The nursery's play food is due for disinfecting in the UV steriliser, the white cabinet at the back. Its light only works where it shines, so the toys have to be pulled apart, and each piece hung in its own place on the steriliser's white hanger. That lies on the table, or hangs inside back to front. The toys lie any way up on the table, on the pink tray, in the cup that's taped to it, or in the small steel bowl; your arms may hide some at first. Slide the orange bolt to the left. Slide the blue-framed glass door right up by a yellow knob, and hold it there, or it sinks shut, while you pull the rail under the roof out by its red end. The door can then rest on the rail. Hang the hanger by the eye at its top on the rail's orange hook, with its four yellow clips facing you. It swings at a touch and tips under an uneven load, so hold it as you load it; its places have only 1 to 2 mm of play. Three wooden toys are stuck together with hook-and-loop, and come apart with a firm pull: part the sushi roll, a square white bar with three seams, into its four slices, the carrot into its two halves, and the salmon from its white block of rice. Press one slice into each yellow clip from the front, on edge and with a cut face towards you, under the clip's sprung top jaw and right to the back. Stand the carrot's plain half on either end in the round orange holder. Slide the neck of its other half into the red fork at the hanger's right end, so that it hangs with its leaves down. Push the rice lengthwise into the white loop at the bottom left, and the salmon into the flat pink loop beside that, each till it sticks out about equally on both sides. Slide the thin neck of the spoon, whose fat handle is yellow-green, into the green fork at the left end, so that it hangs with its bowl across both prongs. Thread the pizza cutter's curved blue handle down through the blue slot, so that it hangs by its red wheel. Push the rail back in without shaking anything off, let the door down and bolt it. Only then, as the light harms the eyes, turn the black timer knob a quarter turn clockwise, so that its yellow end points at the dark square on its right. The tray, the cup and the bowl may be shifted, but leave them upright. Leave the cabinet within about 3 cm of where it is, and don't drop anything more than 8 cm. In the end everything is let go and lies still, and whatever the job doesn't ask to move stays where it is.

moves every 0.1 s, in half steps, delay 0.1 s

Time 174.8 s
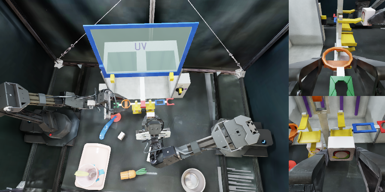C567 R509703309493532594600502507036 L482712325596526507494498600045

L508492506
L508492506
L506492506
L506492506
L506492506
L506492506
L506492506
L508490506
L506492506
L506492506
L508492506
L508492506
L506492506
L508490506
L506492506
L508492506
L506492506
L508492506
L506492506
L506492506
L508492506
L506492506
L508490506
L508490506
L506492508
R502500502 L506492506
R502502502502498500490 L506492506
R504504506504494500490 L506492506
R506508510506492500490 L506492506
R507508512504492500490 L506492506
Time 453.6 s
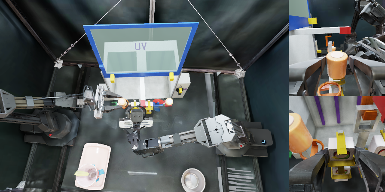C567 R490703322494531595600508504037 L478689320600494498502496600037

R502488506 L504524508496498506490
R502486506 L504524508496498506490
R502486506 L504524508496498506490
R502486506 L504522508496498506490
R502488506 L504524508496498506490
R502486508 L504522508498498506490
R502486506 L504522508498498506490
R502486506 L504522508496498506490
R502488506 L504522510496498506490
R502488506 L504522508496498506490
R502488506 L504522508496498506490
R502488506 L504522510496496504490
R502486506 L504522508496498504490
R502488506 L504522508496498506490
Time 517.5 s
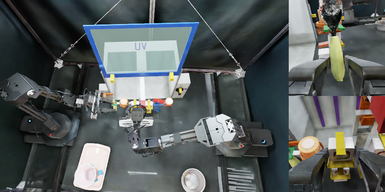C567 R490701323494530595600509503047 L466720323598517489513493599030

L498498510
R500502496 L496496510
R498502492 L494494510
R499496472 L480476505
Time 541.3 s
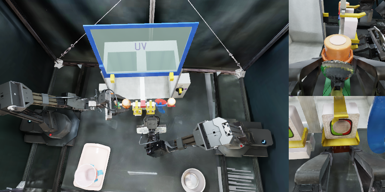C567 R511733321500534594600498501024 L482714325596526509490502599045

R498494500500500502476 L502494502
R498494496 L502494502
R500496494 L502494502
R499496488 L502494502
R499494484 L502494502
R499494482 L502492502
R499494480 L502494504
R497496484 L500494504
R497496486 L500494504
R497496488 L500494504
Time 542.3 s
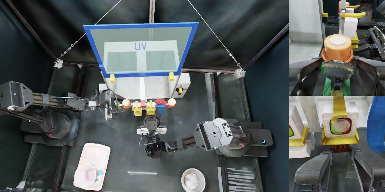C567 R511733320500534594600498501024 L482714325596526509490502600045

R500496490 L500496504
R498496490 L500494504
R498496490 L500496506
R498496492 L500496506
R498496492 L500496506
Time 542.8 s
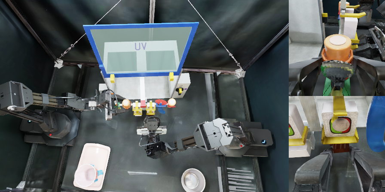C567 R511733319500534594600499500024 L482714325596526509491502600045

R496496492 L500494506
R496496492 L500494506
R496496492 L500494506
R498496492 L500496506
R498496494 L500496506
R496496492 L500496506
R496496494 L500496506
R498496494 L500496506
R498496494 L500494506
R498496494 L500496504
R498496494 L500496506
R498496494 L500496506
R498496494 L500494506
R498496494 L500496506
R498496496 L500496504
R496498498 L500496506
L500494506
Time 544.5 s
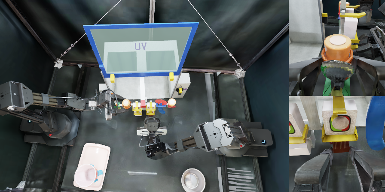C567 R511733318500534594600499500024 L482714325596526509490502600045

L500496506
L500496506
L500496506
R498500500 L500496506
R498502498 L500496506
R498502498498498500490 L500496504
R496502498 L500496506
R498504498 L500496504
R500504500 L500494502
R500504500 L500496500
R500504500498500500519 L500496500
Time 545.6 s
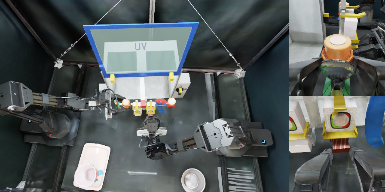C567 R511733318499534594600499501024 L482714326596526509490502599045

R500504500498500500519 L500494498
R500504502498500500517 L500496498
R500502504 L500496500
R502500496 L500496500
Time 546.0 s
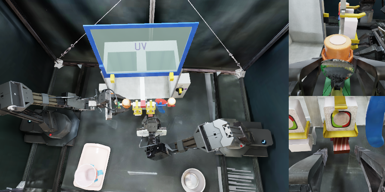C567 R510733318499534594600499502042 L482714326596526509490502599045

R503498488 L500496498
R497494474 L500496498
R492490464 L500496498
R471490471500502498512 L500496498
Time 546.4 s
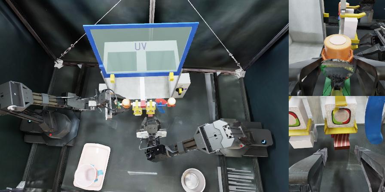C567 R509732314498535594600500502042 L482714326596526509490502599045

R453496484500502498512 L500496498
R444502497502504498508 L500496498
R446506505 L502494498
R454506510
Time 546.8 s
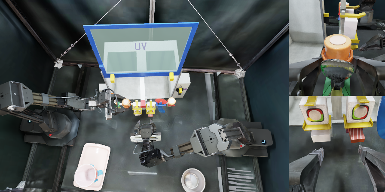C567 R500730310499534594600500501054 L482714326596526510489502599045

R473504513 L502496498
R479504519 L500496498
R481506521
R481508523 L500496496
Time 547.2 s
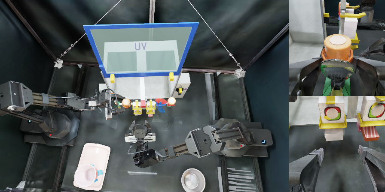C567 R495730310499534594600500501054 L482714326596526510489502599045

R485506519
R493508522
R497508524
R501512530
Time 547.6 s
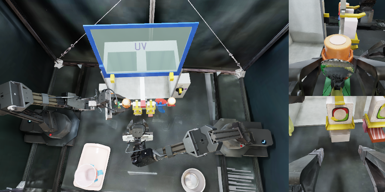C567 R493731311499534594600500501054 L482714326596526510489502599045

R501510524
R501510524
R503512522
R503510520
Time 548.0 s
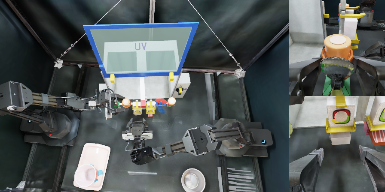C567 R492731313499534594600501501054 L482714326596525510489502599045

R505510518
R505510516
R505510514
R507512514
R507512514
R507510514
R507510514
R507510514
R507512516
R507510514502502494500
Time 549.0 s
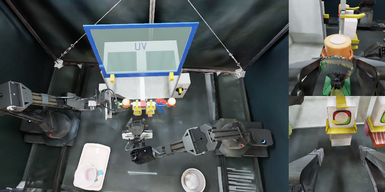C567 R493731314499534594600501501054 L482713326596525510490502599045

R505508512
R502506508
R502504508
R500504508
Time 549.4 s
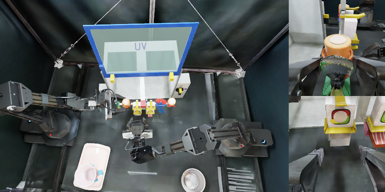C567 R493732315500533594600499500054 L482713326596525510490502599045

R500504508
R500504508
R500502508
R500500508
R500500508
R500502504
R500500500
hold
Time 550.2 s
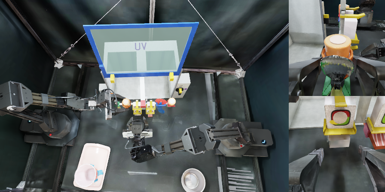C567 R493732316501533594600499500054 L482713326596525510490502599045

hold
R500500502
R498500506
R499506514498500504500
R497508522
R497510524498498504500
R499510524
R501506516
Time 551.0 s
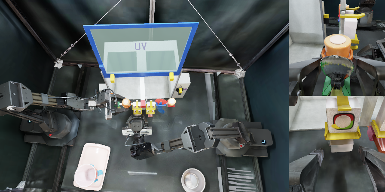C567 R492734319499534594600500501054 L482713326596525510490502599045

R502502508
R502502504
R502502502500500502460
R502500500500500502460
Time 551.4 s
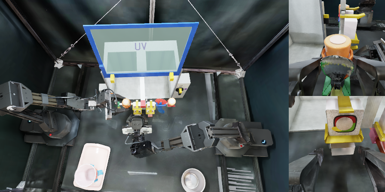C567 R492734320499534594600501501042 L482713326596525510490502599045

R502500500500500502460
R502500500500500502466
R502500500500500502466
R502502500500500502466
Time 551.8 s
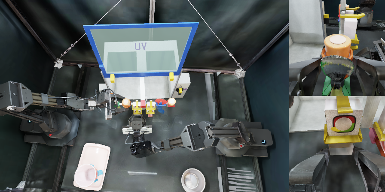C567 R492734321499534594600501500035 L482713326596525510490502599045

hold
R502502498
R502500492
R501500486
R501500486
R501500482
R499500484
R499500486
